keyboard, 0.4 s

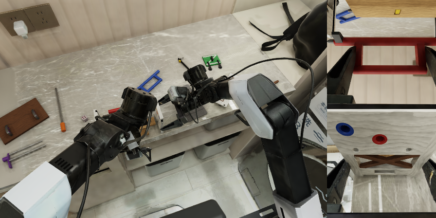R -11 636 357, -88 38 -27, -29 0 96, 90. L -110 534 310, -19 69 69, -96 1 -27, 87. Camera 675, 0 85 52, 100 0 0

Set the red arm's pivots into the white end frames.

R> x41 L> f4 s1 x41
